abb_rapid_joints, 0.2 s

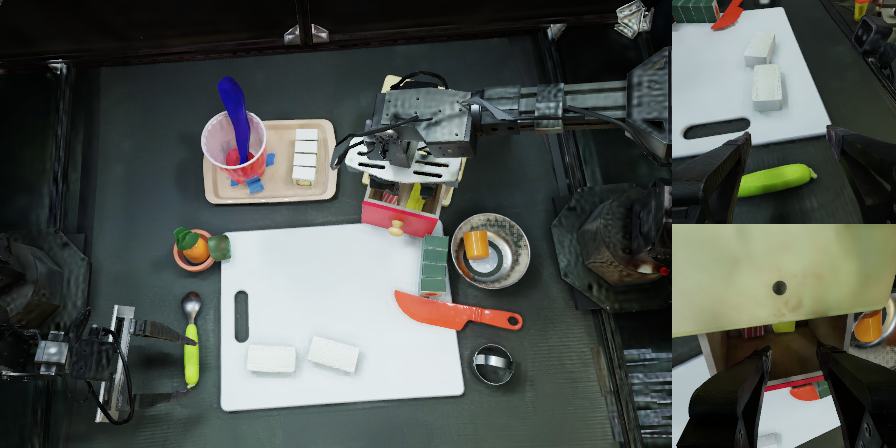R joints -16 9 13 -1 80 97, 87 -141 103, -4 -22 -97, -34 -91 22, 34. L joints -61 2 76 -59 -63 11, -138 200 68, -12 -93 -36, -99 13 1, 60. Camera -206 -20 882, 31 -1 -95, -7 -100 -1
T_ROB_R: MoveAbsJ [-15.7,8.6,13.1,-1.1,79.9,96.6], vmax, fine, tool0;
T_ROB_R: g_MoveTo 34.0;
T_ROB_L: MoveAbsJ [-61.1,2.3,75.6,-58.9,-62.7,10.8], vmax, fine, tool0;
T_ROB_L: g_MoveTo 60.4;

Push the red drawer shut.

T_ROB_R: MoveAbsJ [-6.1,5.4,12.1,-7.8,79.4,107.6], vmax, fine, tool0;
T_ROB_R: g_MoveTo 34.4;
T_ROB_L: g_MoveTo 61.1;
